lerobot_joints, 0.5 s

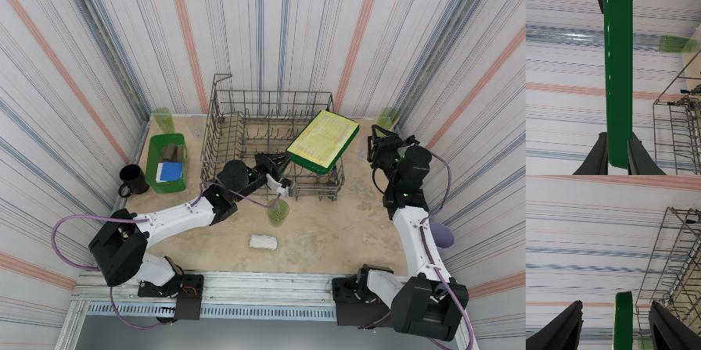R joints -7 61 45 12 -21 84, 379 -299 333, 97 22 -7, -5 -9 -100, 45. L joints -49 81 49 34 3 84, 300 -49 318, 62 -78 3, -6 -9 -99, 13. Camera -165 10 952, 54 1 -84, 2 -100 0
{"right_j1.pos": -7.4, "right_j2.pos": 61.1, "right_j3.pos": 45.4, "right_j4.pos": 11.5, "right_j5.pos": -21.1, "right_j6.pos": 84.2, "right_grip.pos": 49, "left_j1.pos": -48.8, "left_j2.pos": 81.3, "left_j3.pos": 49.4, "left_j4.pos": 34.3, "left_j5.pos": 3.4, "left_j6.pos": 83.6, "left_grip.pos": 14}

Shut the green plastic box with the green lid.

{"right_j1.pos": -18.9, "right_j2.pos": 54.7, "right_j3.pos": 43.6, "right_j4.pos": 6.0, "right_j5.pos": -27.8, "right_j6.pos": 86.1, "right_grip.pos": 50, "left_j1.pos": -45.3, "left_j2.pos": 75.6, "left_j3.pos": 45.9, "left_j4.pos": 32.1, "left_j5.pos": 6.4, "left_j6.pos": 83.8, "left_grip.pos": 0}
